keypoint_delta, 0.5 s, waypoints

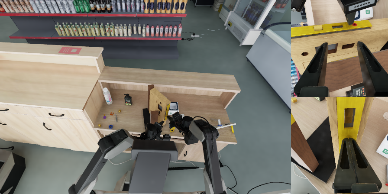R 165 842 527, -57 27 77, 80 0 60, 0. L 108 782 432, 60 32 73, -14 95 -29, 37. Camera 1013, 0 76 65, 100 0 0

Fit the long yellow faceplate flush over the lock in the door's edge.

R491499508500498501500498501 L500500500500504498500496502
